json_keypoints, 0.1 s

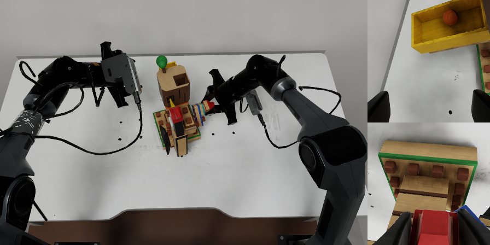R 400 -69 131, 2 53 -85, -95 -27 -18, 33. L 447 137 238, 50 -51 -70, -87 -24 -44, 65. Camera -1 4 850, 44 0 -90, -2 -100 -1
{"right": {"points": [398.4, -132.6, 233.0, 425.4, -62.0, 136.2, 375.4, -76.1, 126.4]}, "left": {"points": [387.2, 197.7, 322.5, 410.0, 126.6, 219.4, 483.4, 146.8, 256.6]}}

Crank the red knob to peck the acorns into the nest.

{"right": {"points": [404.6, -130.4, 229.5, 414.8, -64.6, 129.2, 395.9, -69.9, 125.7]}, "left": {"points": [387.1, 197.5, 322.5, 409.8, 126.4, 219.4, 483.3, 146.6, 256.6]}}
